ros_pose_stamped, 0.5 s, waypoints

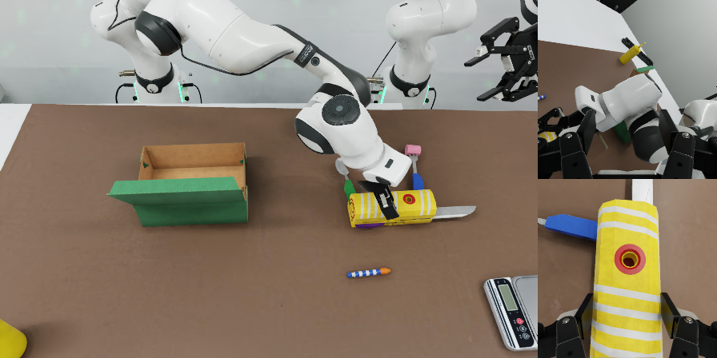R 515 250 56, 0 47 -88, 99 9 6, 68. L 478 329 400, 40 -87 -30, -50 -48 72, 65. Camera 1064 -33 896, -59 -1 -81, -1 100 0
right_pose: {position: {x: 0.5150, y: 0.2501, z: 0.0563}, orientation: {x: -0.648, y: -0.722, z: -0.182, w: 0.160}}
right_gripper: {position: 0.0685}
left_pose: {position: {x: 0.4778, y: 0.3288, z: 0.4003}, orientation: {x: 0.798, y: -0.110, z: 0.323, w: 0.498}}
left_gripper: {position: 0.0652}

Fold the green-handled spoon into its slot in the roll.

right_pose: {position: {x: 0.5108, y: 0.2334, z: 0.0634}, orientation: {x: -0.642, y: -0.731, z: -0.179, w: 0.149}}
right_gripper: {position: 0.0876}
left_pose: {position: {x: 0.4796, y: 0.3274, z: 0.3960}, orientation: {x: 0.614, y: -0.531, z: 0.534, w: 0.236}}
left_gripper: {position: 0.0656}
